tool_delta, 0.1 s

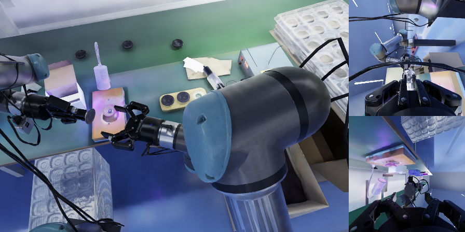R -221 603 340, -95 6 29, -29 1 -96, 87. L -302 601 361, 98 6 -18, -6 100 1, 20. Camera 751, -3 86 50, 100 4 0

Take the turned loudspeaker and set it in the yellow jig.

R484502517502493502501 L502485517507501500480
